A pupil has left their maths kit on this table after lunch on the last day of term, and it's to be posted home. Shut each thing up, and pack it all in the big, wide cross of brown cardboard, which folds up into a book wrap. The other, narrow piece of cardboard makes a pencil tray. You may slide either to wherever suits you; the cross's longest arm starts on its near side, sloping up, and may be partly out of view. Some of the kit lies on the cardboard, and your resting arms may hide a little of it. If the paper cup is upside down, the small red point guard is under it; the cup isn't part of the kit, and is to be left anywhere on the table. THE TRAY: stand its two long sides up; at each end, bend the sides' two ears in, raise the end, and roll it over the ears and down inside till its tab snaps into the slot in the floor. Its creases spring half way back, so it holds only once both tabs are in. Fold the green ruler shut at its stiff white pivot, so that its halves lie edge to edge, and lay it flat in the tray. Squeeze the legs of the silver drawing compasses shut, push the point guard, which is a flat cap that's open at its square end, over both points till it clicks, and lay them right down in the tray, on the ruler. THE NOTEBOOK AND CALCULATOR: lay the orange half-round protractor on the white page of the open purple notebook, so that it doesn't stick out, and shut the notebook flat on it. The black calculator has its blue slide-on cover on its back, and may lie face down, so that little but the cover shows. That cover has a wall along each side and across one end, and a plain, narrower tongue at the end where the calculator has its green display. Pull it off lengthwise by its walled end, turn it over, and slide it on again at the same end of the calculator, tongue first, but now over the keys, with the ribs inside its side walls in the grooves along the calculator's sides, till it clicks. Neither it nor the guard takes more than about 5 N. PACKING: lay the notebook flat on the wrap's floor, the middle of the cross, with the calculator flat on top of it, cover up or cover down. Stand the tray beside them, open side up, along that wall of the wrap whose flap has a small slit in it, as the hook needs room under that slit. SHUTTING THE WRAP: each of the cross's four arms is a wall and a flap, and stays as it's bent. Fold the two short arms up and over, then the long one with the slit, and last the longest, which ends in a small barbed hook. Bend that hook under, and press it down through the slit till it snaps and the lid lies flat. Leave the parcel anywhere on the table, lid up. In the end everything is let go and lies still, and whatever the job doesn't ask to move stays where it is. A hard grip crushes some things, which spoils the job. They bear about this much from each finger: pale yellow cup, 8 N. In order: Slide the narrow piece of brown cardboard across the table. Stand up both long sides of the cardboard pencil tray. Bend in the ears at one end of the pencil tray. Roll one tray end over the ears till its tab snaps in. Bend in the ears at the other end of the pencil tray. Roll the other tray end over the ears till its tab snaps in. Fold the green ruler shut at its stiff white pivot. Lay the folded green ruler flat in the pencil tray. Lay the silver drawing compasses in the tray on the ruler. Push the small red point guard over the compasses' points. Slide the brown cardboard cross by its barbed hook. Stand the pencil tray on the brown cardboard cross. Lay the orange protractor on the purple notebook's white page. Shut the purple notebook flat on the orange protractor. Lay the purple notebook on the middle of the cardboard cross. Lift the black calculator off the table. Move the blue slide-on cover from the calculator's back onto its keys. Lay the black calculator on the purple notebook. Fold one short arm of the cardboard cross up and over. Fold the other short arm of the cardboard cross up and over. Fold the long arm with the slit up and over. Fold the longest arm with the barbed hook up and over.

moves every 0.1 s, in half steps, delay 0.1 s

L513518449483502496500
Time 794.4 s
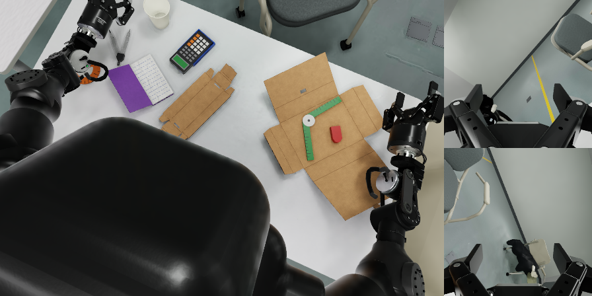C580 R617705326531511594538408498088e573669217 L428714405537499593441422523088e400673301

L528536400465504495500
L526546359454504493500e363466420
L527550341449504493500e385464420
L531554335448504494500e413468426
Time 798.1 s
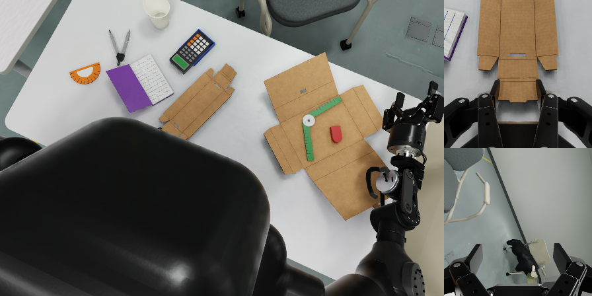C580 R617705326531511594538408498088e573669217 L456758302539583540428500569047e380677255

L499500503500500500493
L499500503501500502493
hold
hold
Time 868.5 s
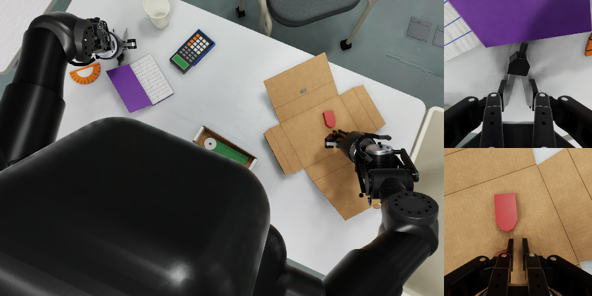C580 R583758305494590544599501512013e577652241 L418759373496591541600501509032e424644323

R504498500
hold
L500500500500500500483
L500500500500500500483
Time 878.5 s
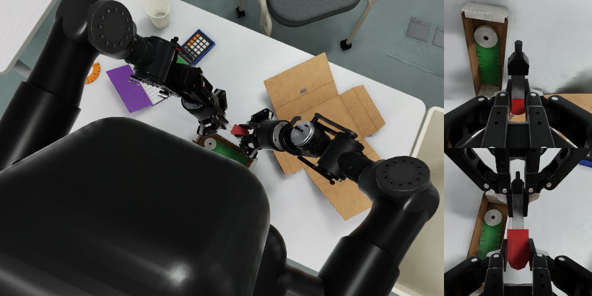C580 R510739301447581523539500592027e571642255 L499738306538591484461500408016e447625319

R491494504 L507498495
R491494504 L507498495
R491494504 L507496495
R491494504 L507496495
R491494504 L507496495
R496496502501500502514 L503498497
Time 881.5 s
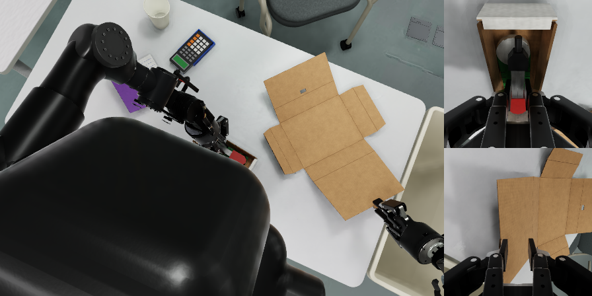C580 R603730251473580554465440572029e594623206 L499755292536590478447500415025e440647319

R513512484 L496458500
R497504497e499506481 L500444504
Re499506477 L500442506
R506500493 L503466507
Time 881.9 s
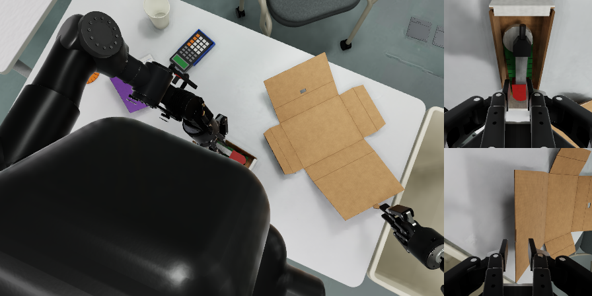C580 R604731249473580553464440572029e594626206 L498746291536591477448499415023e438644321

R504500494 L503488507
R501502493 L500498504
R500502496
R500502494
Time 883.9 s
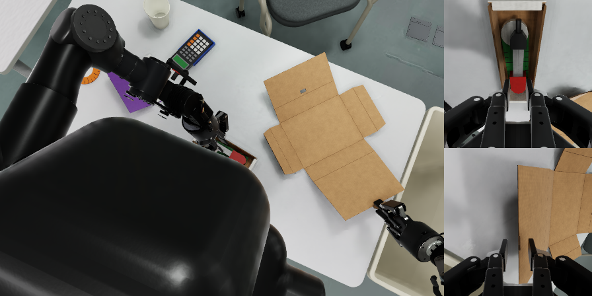C580 R603738252473581553464441572029e594633205 L498744292536591478448500415023e437642322

R499500503500500500471
R499500503500500500471
R500500504500500500484
hold
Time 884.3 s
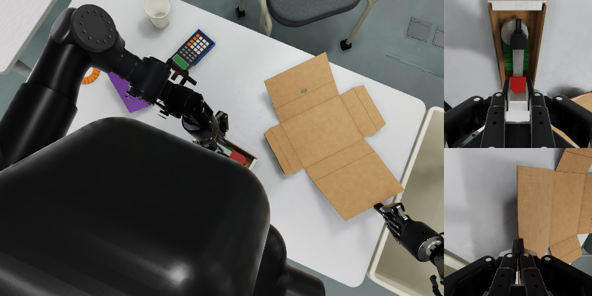C580 R603738252473581552464441573003e594633205 L498744292536591478448500415023e436642322

hold
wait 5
R498500496 L452500526499486509507
R497500493497502499498 L405498553499472518507
R492500482492506497498 L380498571498464522511
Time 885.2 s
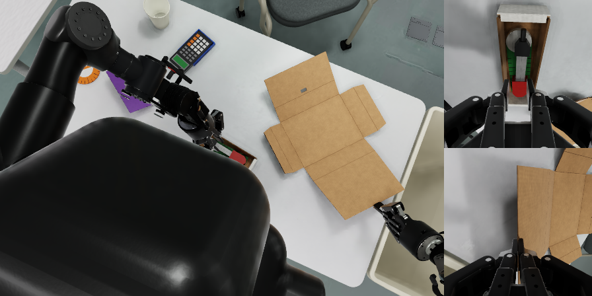C580 R602738252474581552465442573003e594631205 L489744295532593480456496411029e431640323

R492498475489508494498 L381498573500464522508
R488496466484510492498 L381498573502464521512
R486496460479512491498 L381496573501464519508
R480494452476514490498 L381496573501464519512
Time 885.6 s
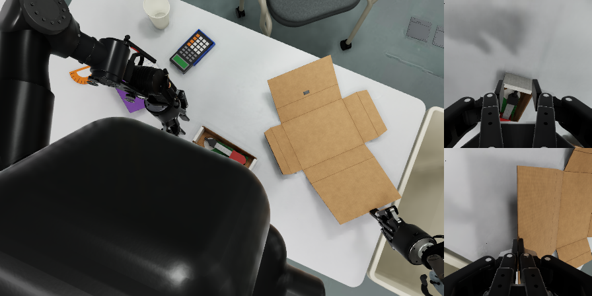C580 R599739247480587545467451580003e594627202 L468744307523596485477491403041e417634324

R478494446474516489498 L382496571503464518508
R473494440470518491498 L382496571505462517512
R470494439468518490498 L380496571505462517508
R465496437464518491498 L380496571505462517512
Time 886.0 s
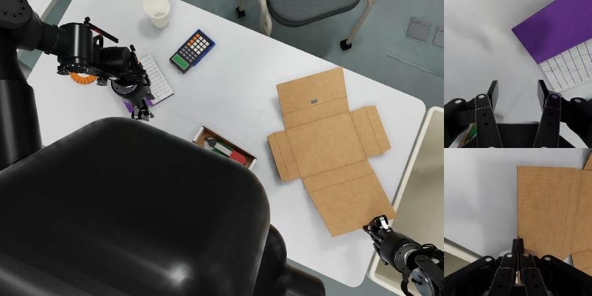C580 R594738236492596527474471592003e593619198 L444744321513599491503491400054e404629323

R462496434464520491498 L380496571507462517508
R459496433462520492498 L383498568509462516512
R456498430459520495498 L386500565509462516508
R452500436460518497498 L400510552506478508505
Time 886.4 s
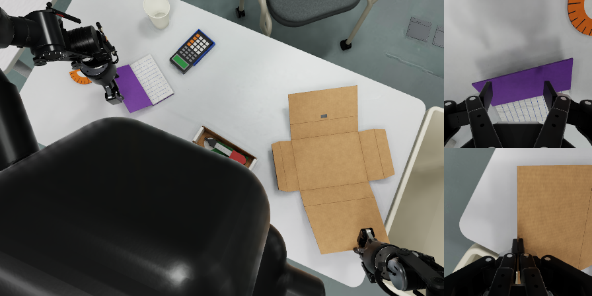C580 R586738220501600496490504599003e593619199 L418743336502600499533498406070e394627319

R450500436460516497498e505530522 L413518545502494504500
R450502436461516499498 L421522539
R448502437461516501498 L427524539
R449502441462514503498 L430526535
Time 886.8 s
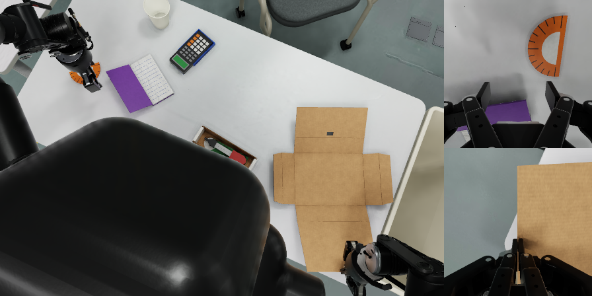C580 R577738207500595470502530595003e594623204 L403746344501600499536499407071e392629318

R458502450464510502498 L429528534
R465502456468508502498 L456518518
R466502460470506502498 L484508502
R471502460475506502498
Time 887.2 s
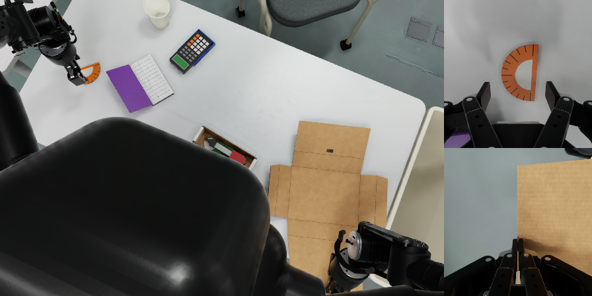C580 R566738195493583444511556582003e593629219 L392750349500600499536499407071e392634318

R475504465477504503498
R478502468481504501498e484524546
R484502476486500502498
R492502486490498502498
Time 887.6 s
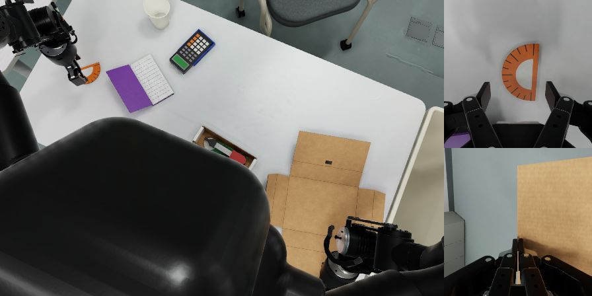C580 R562738189490575435512566574003e591634227 L392750349500600499536499407071e392634318

R493500488492500501498
R496504491498500501498e491502525
R499508492504500498498e491498525
R504510498507498497498
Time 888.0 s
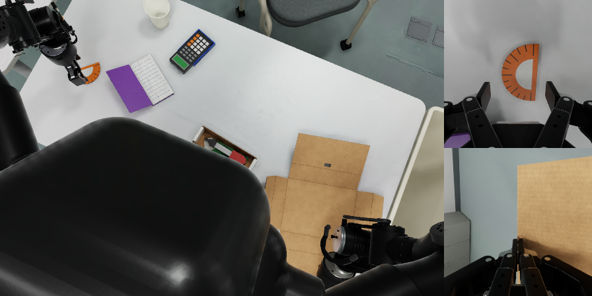C580 R560739187489573433512568572003e589636231 L392750349500600499536499407071e392634318

R502510499508498499498
R502506499
R502500495e496498512
R502500495500500500522e495498513
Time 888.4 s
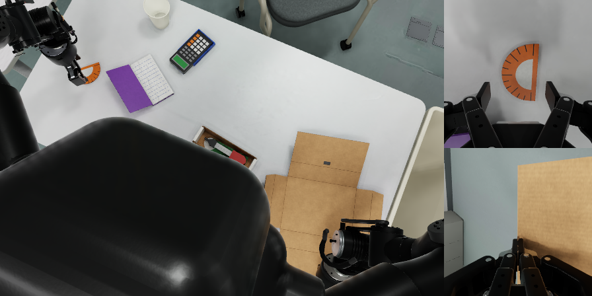C580 R560740187490576436512565575003e589635232 L392750349500600499536499407071e392634318

R502500499500500500522
R502500499499500498516
hold
hold
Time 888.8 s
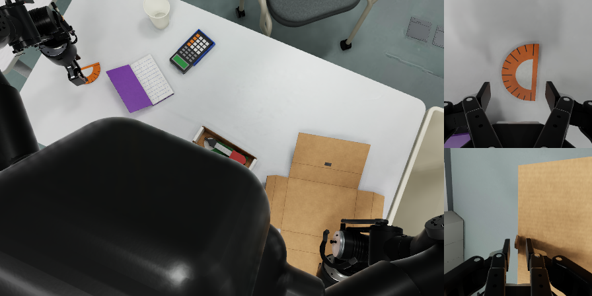C580 R560740187491576436512565575023e589635233 L392750349500600499536499407071e392634318

hold
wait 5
R503484512500500500509
R504470524500500500509
R505460539504500500511
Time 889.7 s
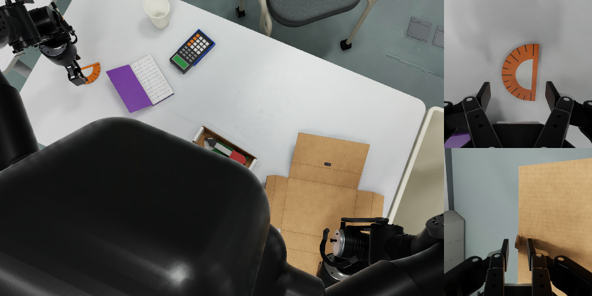C580 R561737190491576435512565575030e588632235 L392750349500600499536499407071e392634318

R504454546508500499507e496438526
R481476573518508497509e488452533
R457504600527510497506
R443516608528512499508
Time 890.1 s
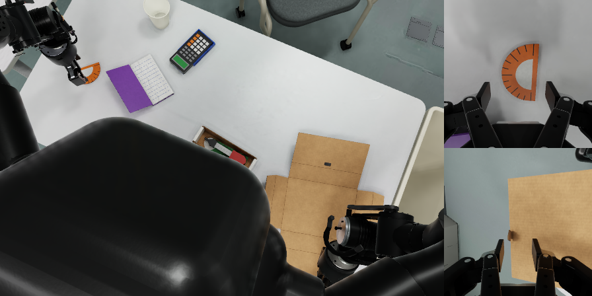C580 R558733201489581443516558580040e588624238 L392750349500600499536499407071e392634318

R439516608526514500506
R439518608526514500509e481506532
R438518606526512500506e478510535
R440518611527512502508
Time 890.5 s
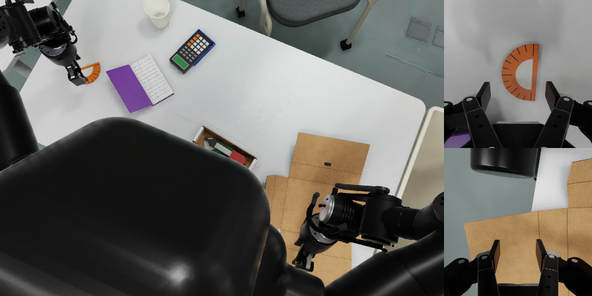C580 R546736223485591461526542587050e585625243 L392750349500600499536499407071e392634318

R438518610527514502506
R438518606527516502509
R435518605526514504506e468520537
R437518604524514505508e461518542
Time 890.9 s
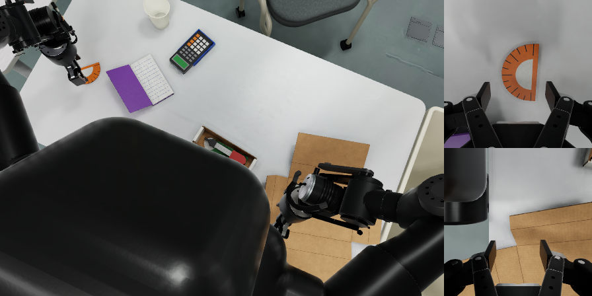C580 R533740246481596481536525590059e581630248 L392750349500600499536499407071e392634318

R438518610526512504505
R435518609526514506508
R435518605525516507506
R435516605525516507509e454532530
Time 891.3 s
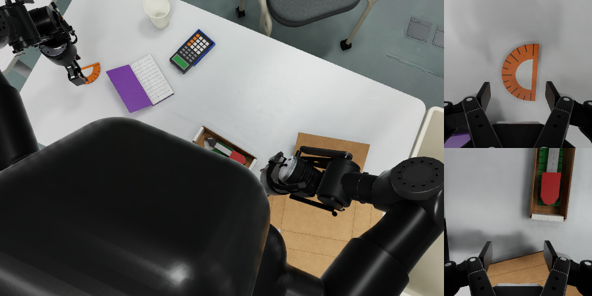C580 R520744271476597504547507588070e573636255 L392750349500600499536499407071e392634318

R433516606525516507506e450532530
R459510563515508505500
R483504516
hold
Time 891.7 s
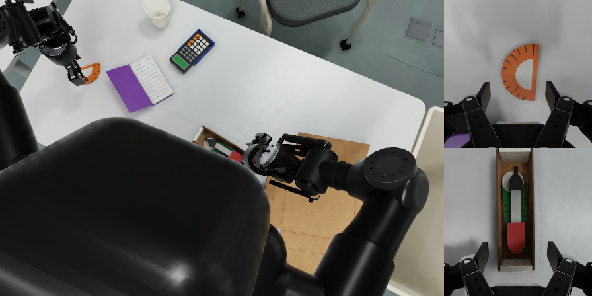C580 R511746285474595517553500585075e567641258 L392750349500600499536499407071e392635318

hold
hold
R496514502 L503518501
R494526502 L503532501
R495528498498498501500 L502536495
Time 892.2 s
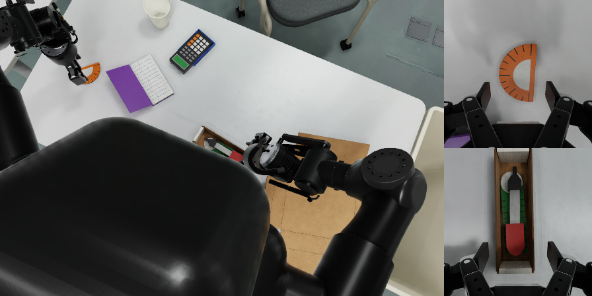C580 R511748285474595517553499585075e566642258 L392752350500600500536500407071e393636318

R497516497 L502522495
R498512501 L502518495
R498514501 L504518498
R497514499 L503518497
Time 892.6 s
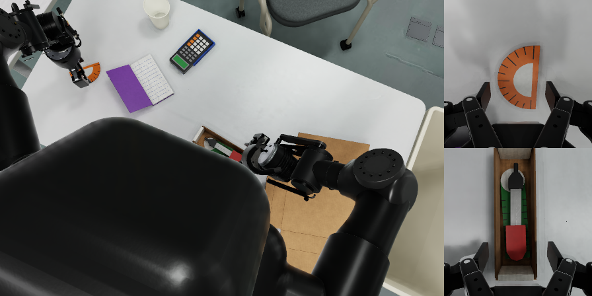C580 R510752285473595516552500585075e564645259 L392757350500600500535500406071e395641318

R497512499 L503516497
R497512499 L501514497
R499512498 L501514497
R499512498 L504514498
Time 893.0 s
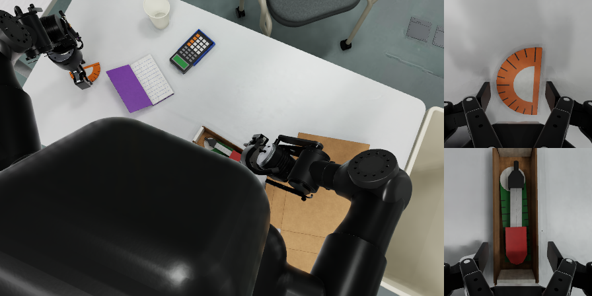C580 R510754285473595516552500585075e563647259 L392760350500600500535500406071e396644318

R500508500 L504512498
R500504500 L503506497
hold
hold
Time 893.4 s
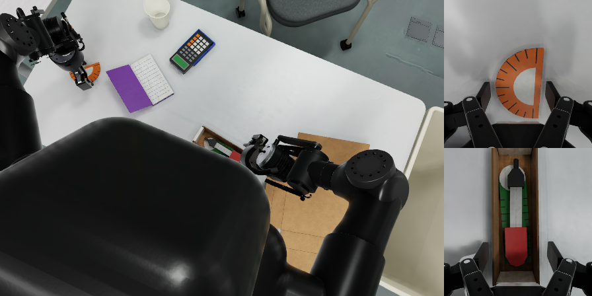C580 R510755285473595516552500585075e563648259 L393761349500600499535500406071e397646318

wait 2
L500502500
L500504500
L500504500
L502506499
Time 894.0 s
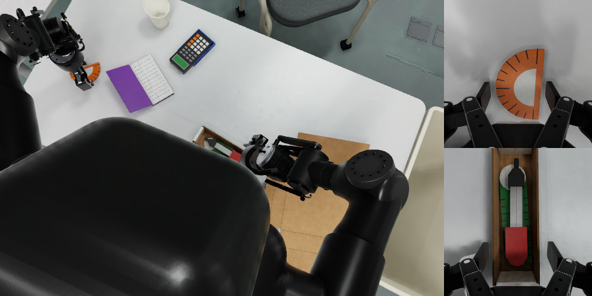C580 R510756285473595516552500585075e563648259 L393762349500600500536500407071e397646318

L502506499
L502506499
L500500500
L500500500
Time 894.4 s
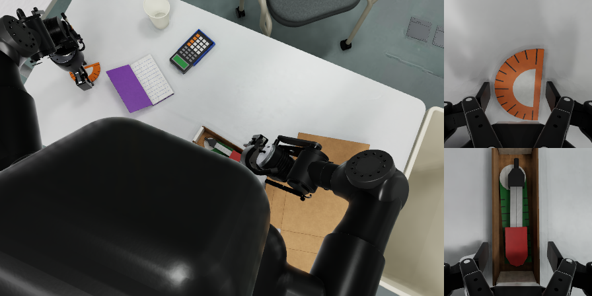C580 R510756285473595516552500585075e562648259 L393762350500600500536500407072e397647318

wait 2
R500506500 L499498498
R500510500 L499496498
R499506498 L499496498
L498496501
